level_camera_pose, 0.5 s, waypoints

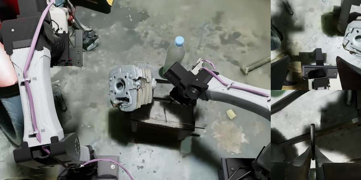R 158 812 337, 1 91 41, 80 24 -55, 6. L -217 570 351, 1 89 45, 100 -1 0, 87. Camera 872, 0 91 41, 100 0 0
R539703334501591541580524445006 L446642338501589545600499500087

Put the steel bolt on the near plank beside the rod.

R539707324493593537594518472000 L446642338501589545600500500087
